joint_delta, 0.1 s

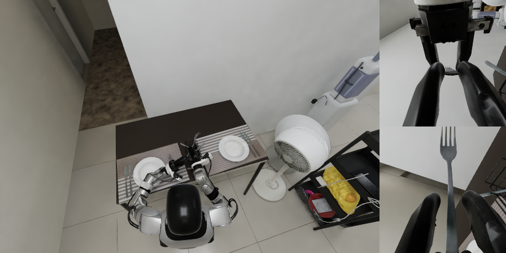R joints -21 -16 27 -32 79 -13 -48, 352 -58 250, 98 19 1, 7 -33 -94, 23. L joints -34 36 -33 10 47 -39 21, 307 -23 233, 33 -89 31, 14 -28 -95, 13. Camera -123 -26 1061, 62 -4 -79, -9 -100 -3

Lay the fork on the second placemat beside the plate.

R499499497501500498499499 L500500500500500500500487
